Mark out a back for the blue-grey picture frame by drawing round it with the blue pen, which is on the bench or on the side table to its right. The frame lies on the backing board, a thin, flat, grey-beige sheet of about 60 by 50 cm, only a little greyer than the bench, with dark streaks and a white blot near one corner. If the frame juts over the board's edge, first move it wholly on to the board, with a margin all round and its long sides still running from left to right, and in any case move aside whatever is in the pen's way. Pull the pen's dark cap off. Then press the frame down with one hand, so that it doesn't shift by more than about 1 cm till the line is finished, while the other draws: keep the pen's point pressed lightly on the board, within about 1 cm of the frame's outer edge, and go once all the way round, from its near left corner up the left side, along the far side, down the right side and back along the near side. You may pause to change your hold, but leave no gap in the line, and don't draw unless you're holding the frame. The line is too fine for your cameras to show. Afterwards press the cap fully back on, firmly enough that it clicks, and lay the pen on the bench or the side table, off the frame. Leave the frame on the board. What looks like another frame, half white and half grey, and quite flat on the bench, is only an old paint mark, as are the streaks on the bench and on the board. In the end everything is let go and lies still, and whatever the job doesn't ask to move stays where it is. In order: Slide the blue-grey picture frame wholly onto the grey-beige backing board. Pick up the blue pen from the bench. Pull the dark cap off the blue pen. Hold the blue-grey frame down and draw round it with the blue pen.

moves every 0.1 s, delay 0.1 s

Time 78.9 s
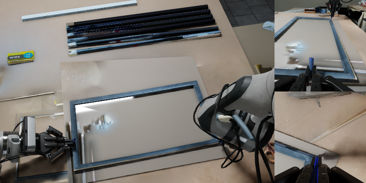C556 R576735352494600505552507415009e569573293 L442736355590539519521500402009e368628255

R502501498502454498491 L499506501
R503500499503448498491 L499506501
R503499499503448498491 L499506501
R503498499503448498491 L499506501
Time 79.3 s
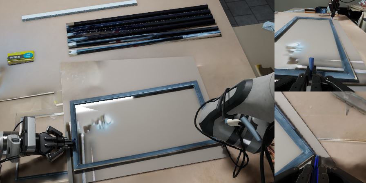C556 R576735351494600504596507473009e570572293 L442736355590539519521500402009e368628255

R503500500503449498491 L499506501
R503500501502472499491 L499506501
R503502501501494500491 L499506501
R500503501 L499506501
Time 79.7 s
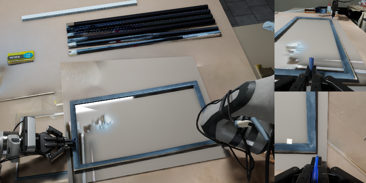C556 R577735351494600504598505518009e571572292 L442736355590539519521500402009e368628255

R501504501 L499506501
R501503502 L499506501
R501502502e499500500 L499506501
R501500502e499500500 L499506501
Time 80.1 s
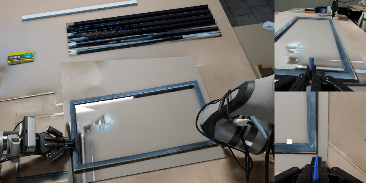C556 R576735351494600504598505518009e571572293 L442736355590539519521500402009e368628255

R501499502 L499506501
R501498502 L499506501
R501498501 L499506501
R501499501 L499506501
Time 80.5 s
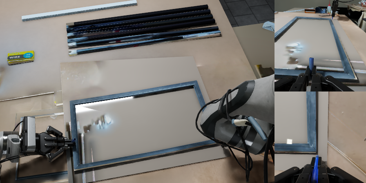C556 R577735351494600504598505518009e571572292 L442736355590539519521500402009e368628255

R501501501 L499506501
R501502501 L499506501
R501503501 L499506501
R501502502 L499506501
R501502502 L499506501
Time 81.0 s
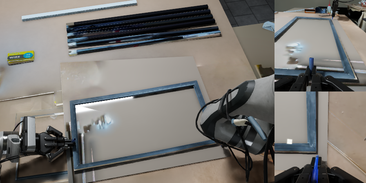C556 R577735351494600504598505518009e571572292 L442736355590539519521500402009e368628255

R501501502 L499506501
R498501502500500499491 L499506501
R495500503501500497491 L499506501
R490500501502500495491 L499506501
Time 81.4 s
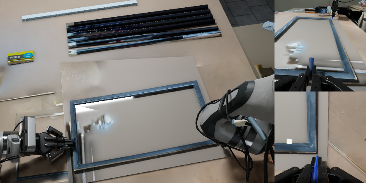C556 R576735351495600504598504518009e571572292 L442736355590539519521500402009e368628255

R486500498502500494491 L499506501
R487501496502501494491 L499506501
R488502497502501495491 L499506501
R488502497502501495491 L499506501
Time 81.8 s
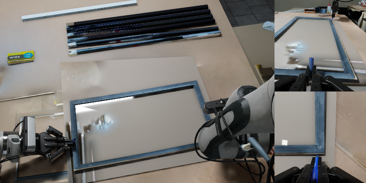C556 R571735351502600507598497518009e568572292 L442736355590539519521500402009e368628255

R489504498502501495491 L499506501
R487504497501500495491 L499506501
R487501497501500495491e488501501 L499506501
R484502498502500494491e484502501 L499506501
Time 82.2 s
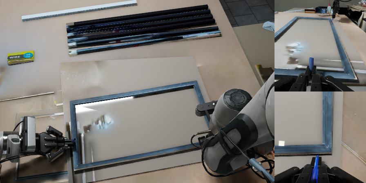C556 R566735349509599509598490517009e566572292 L442736355590539519521500402009e368628255

R483500497501501496491 L499506501
R490498499 L499506501
R488497498e500498495 L499506501
R483499498 L499506501
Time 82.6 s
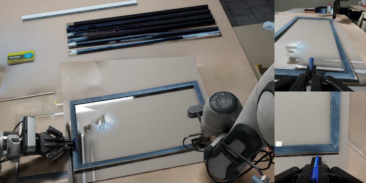C556 R561735348512599509598487517009e563572291 L442736355590539519521500402009e368628255

R489501500 L499506501
R490501500 L499506501
R487502499 L499506501
R488502500 L499506501
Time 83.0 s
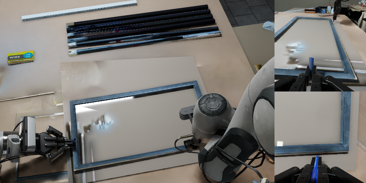C556 R555735347512599509598486517009e562572290 L442736355590539519521500402009e368628255

R489502500 L499506501
R487500499 L499506501
R485500497 L499506501
R486500497 L499506501
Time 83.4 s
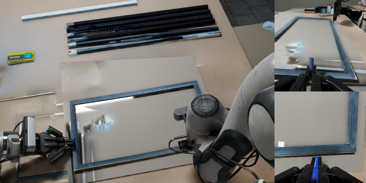C556 R551735347512599509598486517009e560572290 L442736355590539519521500402009e368628255

R487498498 L499506501
R487500498 L499506501
R487500498 L499506501
R488501499 L499506501
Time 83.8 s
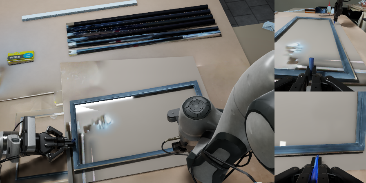C556 R545735345512599509598486517009e558572289 L442736355590539519521500402009e368628255

R488501500 L499506501
R488502500 L499506501
R487503499 L499506501
R486504498 L499506501
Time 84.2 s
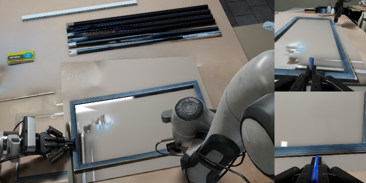C556 R541735345513599509598486517009e557572289 L442736355590539519521500402009e368628255

R485502497 L499506501
R484499496 L499506501
R481496495e499499495 L499506501
R479497496 L499506501
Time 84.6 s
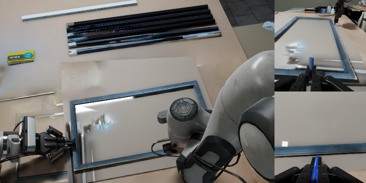C556 R536735344512599509598486517009e556572289 L442736355590539519521500402009e368628255

R489499500 L499506501
R490501500 L499506501
R487502499 L499506501
R486502499 L499506501
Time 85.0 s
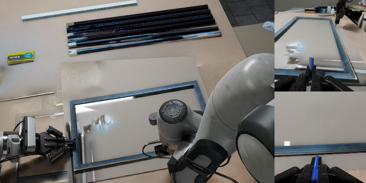C556 R531735343512599509598486517009e554572288 L442736355590539519521500402009e368628255

R487502500 L499506501
R487503499 L499506501
R488503499 L499506501
R486503498 L499506501
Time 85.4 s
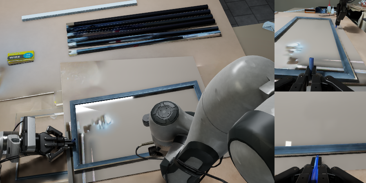C556 R526735342513599509598486517009e551573288 L442736355590539519521500402009e368628255

R485500497 L499506501
R484498497 L499506501
R486497498 L499506501
R488498500 L499506501
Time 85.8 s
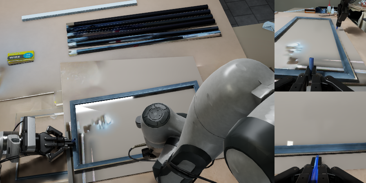C556 R520735341512599509598486517009e549573287 L442736355590539519521500402009e368628255

R488500499 L499506501
R487502498 L499506501
R487502499 L499506501
R487502499 L499506501
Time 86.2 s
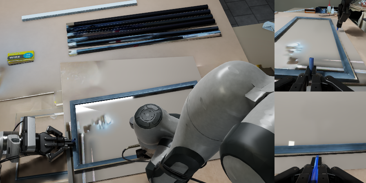C556 R515735340512599509598486517009e547574287 L442736355590539519521500402009e368628255

R487501499 L499506501
R487502499 L499506501
R486502499 L499506501
R491503499 L499506501
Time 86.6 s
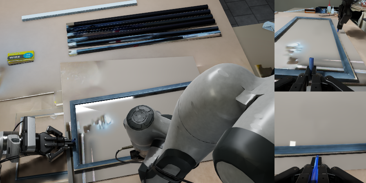C556 R511735339513599509598486517009e545574287 L442736355590539519521500402009e368628255

R491503499 L499506501
R488502500e494503503 L499506501
R486503500 L499506501
R491504499 L499506501
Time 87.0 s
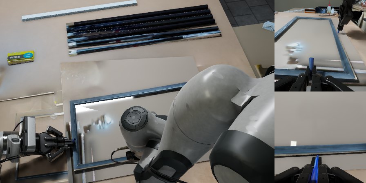C556 R508735339513599509598486517009e544575287 L442736355590539519521500402009e368628255

R492502499 L499506501
R489500499 L499506501
R491500499 L499506501
R496500500 L499506501
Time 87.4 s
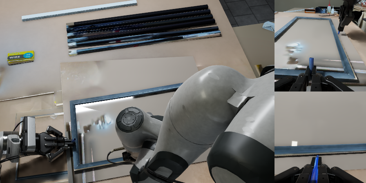C556 R505735338512599509598486517009e543575287 L442736355590539519521500402009e368628255

R499501501 L499506501
R499503502 L499506501
R499504502 L499506501
R499504502 L499506501
R499502502 L499506501
R499501502e500500500 L499506501
R499500502 L499506501
R499499502 L499506501
R499499501 L499506501
